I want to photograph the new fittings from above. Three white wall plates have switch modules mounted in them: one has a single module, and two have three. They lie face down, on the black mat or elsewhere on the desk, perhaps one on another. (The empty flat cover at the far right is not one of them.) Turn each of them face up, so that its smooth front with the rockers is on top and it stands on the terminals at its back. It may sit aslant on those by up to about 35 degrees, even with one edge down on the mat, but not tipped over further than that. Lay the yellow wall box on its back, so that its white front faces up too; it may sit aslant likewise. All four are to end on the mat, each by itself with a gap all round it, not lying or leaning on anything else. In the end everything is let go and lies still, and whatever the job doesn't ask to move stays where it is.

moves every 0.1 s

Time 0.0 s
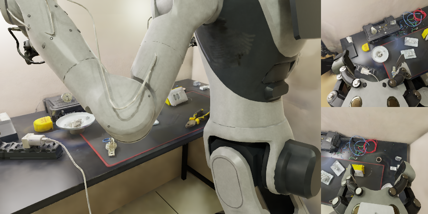C522 R534542558440559555569503572121e632551505 L412532436476557579596503527121e480541350

L503499503499503499462
L506499507498506498462
L515503517495512497474e481471483
L523507525494516495493e475461481
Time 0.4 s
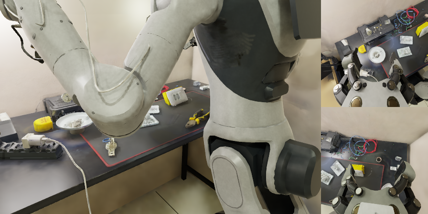C522 R534542558440559555569503572121e632551505 L417532442488560579599501514083e475535348

L532514533492517495500
L536517539492516495500
L538516541494514495500e471466502
L536515539495513496500e471464504
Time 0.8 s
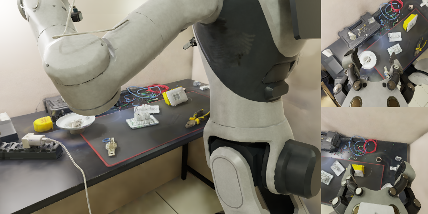C522 R534542558440559555569503572121e632551505 L431538457509567574600494493083e463521347

L534517533495512497500
L530515531496510498500
L526514528496508498500
L523512525496507498500
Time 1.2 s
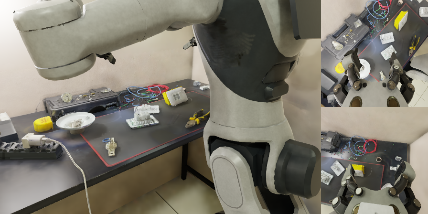C522 R534542558440559555569503572121e632551505 L444543471522569569597489480083e453509352

L519511521496506499500
L516510518497505499500
L521508525499506498500
L524508529499507498500
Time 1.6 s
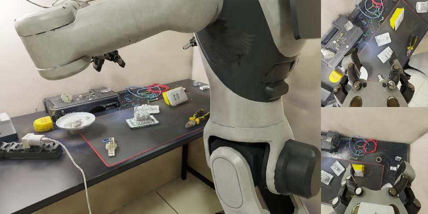C522 R534542558440559555569503572121e632551505 L452549479529572563595486472083e448513363

L529510533498508497500
L532512537498509497500
L537515541497510496500
L539517543497511496500
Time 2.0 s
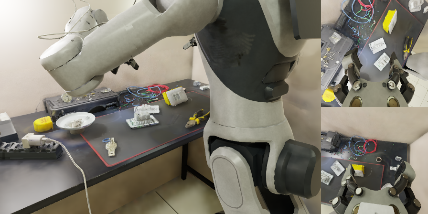C522 R534542558440559555569503572121e632551505 L466555494540574555590481461083e448527383

L540518543497512496500
L540518542496512496500e504506556
L540519541495512496500e505499556
L538520540495512497500
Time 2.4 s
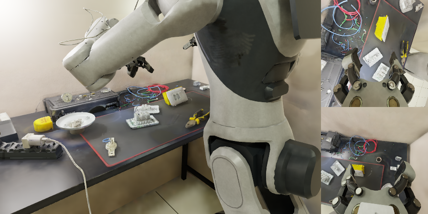C522 R534542558440559555569503572121e632551505 L482563510552574542581473447083e451531407

L538521539495513496500
L537521538495513496500
L532519532495513496500e518484554
L528517526495513496500e519478550
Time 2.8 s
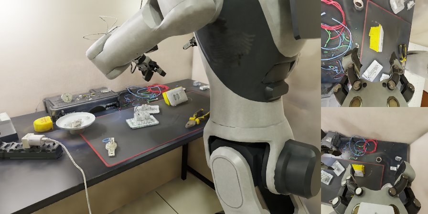C522 R534542558440559555569503572121e632551505 L496571524564572526566465434083e459528429

L518516519495509498500
L516514514496507498500
L510511507497504499500
L506508504e503490510
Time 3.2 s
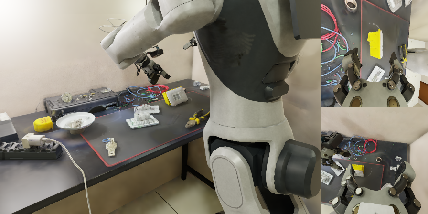C522 R534542558440559555569503572121e632551505 L502576529568571517559460430083e466524441

L502504501e498491504
L497503499
L498501500
hold
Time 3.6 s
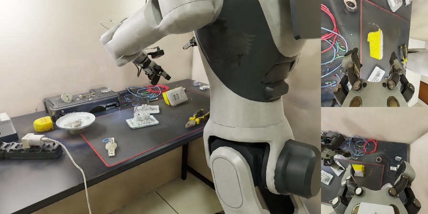C522 R534542558440559555569503572121e632551505 L502577529567572516560460430083e466522441

hold
L502507498500501500500
L506514496499502500500
L510522493
L511523493498501500500
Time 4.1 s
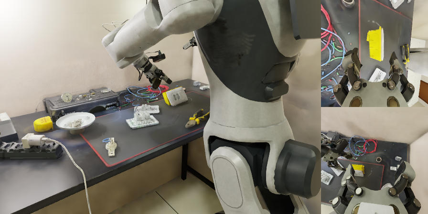C522 R534542558440559555569503572121e632551505 L504582528567572515559460430083e467524442

L509521492
L508516495e501502500
L506513495e500500499
L502511495
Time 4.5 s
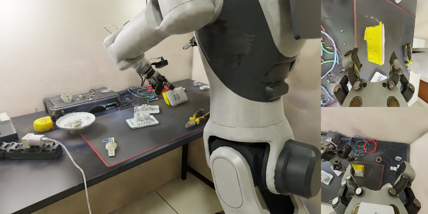C522 R534542558440559555569503572121e632551505 L507589526568572514558459430083e468526441

L502508497
L503507497
L503506498
L503506498
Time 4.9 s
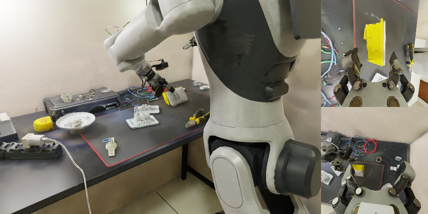C522 R534542558440559555569503572121e632551505 L507592525567573514558459430083e468527440

L503505498
L503505498
L503505498
L503503499
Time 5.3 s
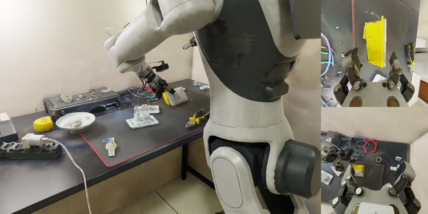C522 R534542558440559555569503572121e632551505 L508593524567573514559459430083e468527440

L502501499
hold
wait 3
L501500500500501500460
L501500500500501500460
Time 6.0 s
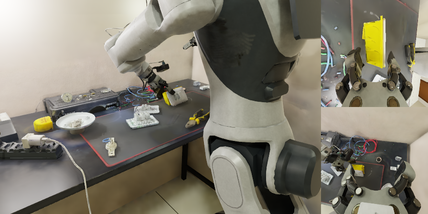C522 R534542558440559555569503572121e632551505 L508594524568572513558459430070e468528440

L500500500500500501460
L499501500500500501474
L499501500500500500474
L499501500499500500474
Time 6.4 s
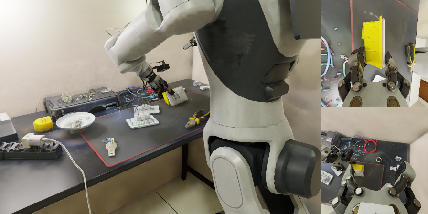C522 R534542558440559555569503572121e632551505 L509593524568572513558459430055e468527440

hold
hold
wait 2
R497497498499499501495 L500492499
R495493496497499503495 L500483499
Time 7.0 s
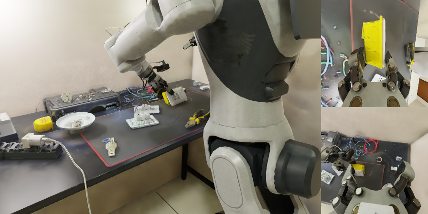C522 R534541557439559553568504573119e631551506 L508592523567573512558458430055e467527439

R486493490495498505500e500492511 L499467501503495498490
R478494485493498507500e498491513 L498457502506491497490
R474499482494497505500 L492460499510486495490
R469501480495497506500 L489467496511481493490
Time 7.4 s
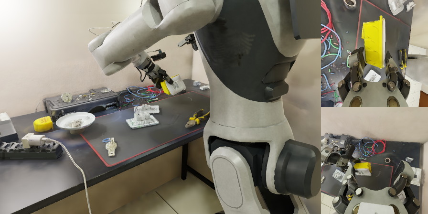C522 R524540551433558546565517574117e628550509 L506578524566569530569462438055e458527427

R466503477494498506500 L482475491511480493490
R466504476494498505500e484500507 L480478490512480494490
R466504476495497505500e485499507 L475482488511479494490e491514443
R469506479496497504500 L474484486511480493490e497513445
